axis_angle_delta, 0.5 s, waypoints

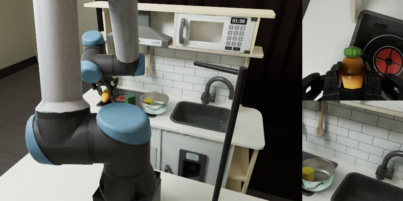R 418 310 35, 33 10 -94, 30 -95 0, 35. Camera -379 -203 520, 82 30 -49, 35 -94 1

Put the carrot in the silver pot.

position: -0.1 -17.1 7.6; rotation: 0.03 0.00 -1.00 24.9; gripper: 0.0
